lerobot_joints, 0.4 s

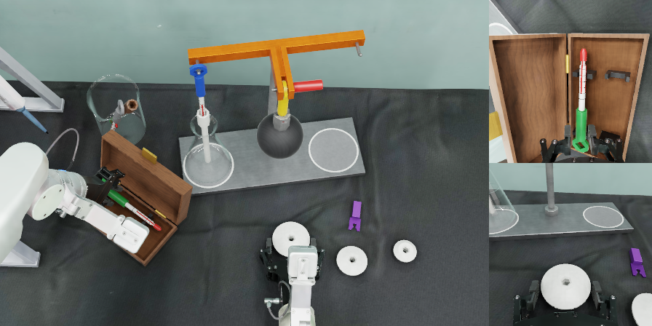R joints 6 11 -46 -83 26 7 -38, 504 -38 20, 93 7 -36, 7 -100 0, 69. L joints -63 47 82 -64 14 -15 -46, 570 285 46, 37 -24 -90, -75 49 -44, 23. Camera 106 15 1126, 45 3 -89, 7 -100 0
{"right_j1.pos": 5.6, "right_j2.pos": 11.2, "right_j3.pos": -45.8, "right_j4.pos": -83.2, "right_j5.pos": 25.6, "right_j6.pos": 6.7, "right_j7.pos": -38.4, "right_grip.pos": 98, "left_j1.pos": -63.3, "left_j2.pos": 47.0, "left_j3.pos": 82.4, "left_j4.pos": -63.8, "left_j5.pos": 13.8, "left_j6.pos": -15.0, "left_j7.pos": -46.1, "left_grip.pos": 33}

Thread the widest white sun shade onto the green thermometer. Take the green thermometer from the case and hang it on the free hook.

{"right_j1.pos": 7.3, "right_j2.pos": 10.3, "right_j3.pos": -45.6, "right_j4.pos": -80.7, "right_j5.pos": 25.9, "right_j6.pos": 6.3, "right_j7.pos": -37.7, "right_grip.pos": 76, "left_j1.pos": -62.0, "left_j2.pos": 44.6, "left_j3.pos": 83.1, "left_j4.pos": -61.1, "left_j5.pos": 15.0, "left_j6.pos": -15.0, "left_j7.pos": -43.8, "left_grip.pos": 4}
